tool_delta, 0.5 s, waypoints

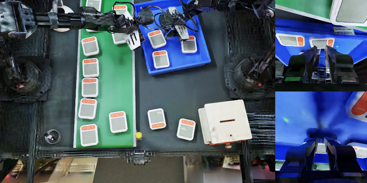R 128 956 498, -52 84 -15, 33 4 -94, 11. L 22 898 457, 53 83 18, -32 1 95, 15. Camera 989, 0 97 24, 100 0 0

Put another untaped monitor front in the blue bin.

R469501440497501502499 L487502476500496501499
